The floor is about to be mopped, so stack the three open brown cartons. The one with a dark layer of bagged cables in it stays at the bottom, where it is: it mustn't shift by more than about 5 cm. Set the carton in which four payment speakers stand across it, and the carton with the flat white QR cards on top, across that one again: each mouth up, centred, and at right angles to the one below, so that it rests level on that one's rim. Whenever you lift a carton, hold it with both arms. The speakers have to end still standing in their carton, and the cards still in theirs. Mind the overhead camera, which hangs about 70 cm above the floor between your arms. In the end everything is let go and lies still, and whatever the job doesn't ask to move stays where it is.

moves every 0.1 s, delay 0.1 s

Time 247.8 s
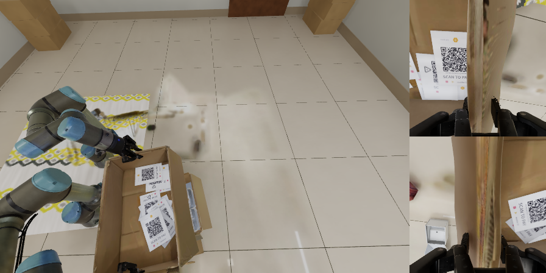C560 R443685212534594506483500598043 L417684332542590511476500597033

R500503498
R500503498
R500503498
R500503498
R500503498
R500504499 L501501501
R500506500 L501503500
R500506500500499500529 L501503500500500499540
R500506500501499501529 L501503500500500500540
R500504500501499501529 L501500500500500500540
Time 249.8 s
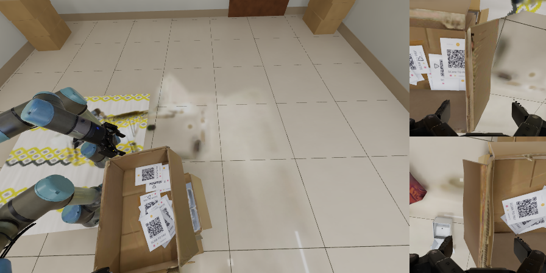C560 R433665209534594506482500598088 L408663333542590511475500597087

R501503500
R501504499
R501503499
R501503500
R500503500
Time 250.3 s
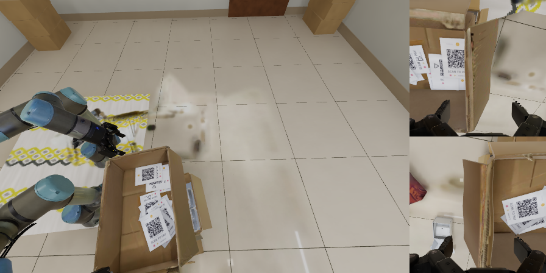C560 R433665209534594506482500598087 L408663333542590511475500597087

R501504499
R500503499
R500503499
R500503499
R501503500
R501503500
R501503500
R501503499
R501503499
R501503499
R500503499
R500503499
R500502500
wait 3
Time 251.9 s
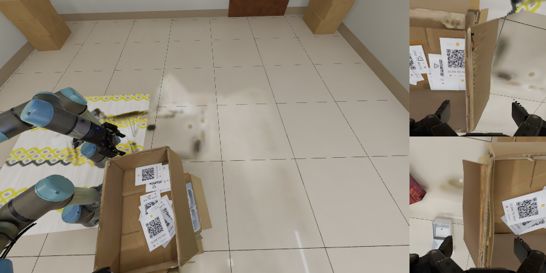C560 R433665209534594506482500598088 L408663333542590511475500597087

hold
hold
hold
hold
hold
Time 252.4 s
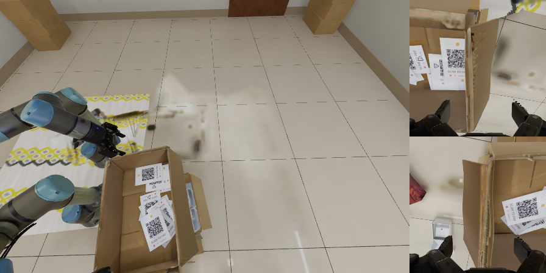C560 R433665209534594506482500598088 L408663333542590511475500597087

hold
hold
hold
hold
hold
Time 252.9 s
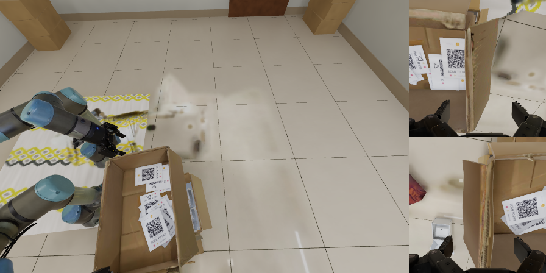C560 R433665209534594506482500598088 L408663333542590511475500597087

done
